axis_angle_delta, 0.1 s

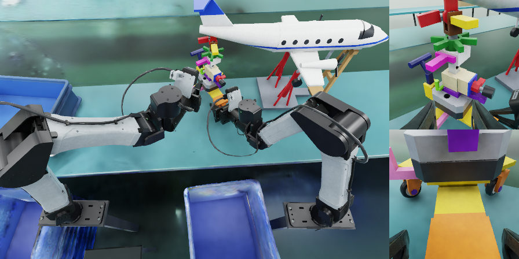R 416 -98 57, 83 48 -28, 50 -87 -2, 81. L 365 3 226, 90 -41 -12, -41 -91 -1, 32. Camera -85 -3 714, 49 1 -87, 1 -100 -1

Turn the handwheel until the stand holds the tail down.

right position: -2.6 -1.3 1.0; rotation: -0.70 -0.71 -0.04 1.1; gripper: 8.2
left position: 0.2 0.1 0.1; rotation: -0.10 0.09 -0.99 1.4; gripper: 3.2
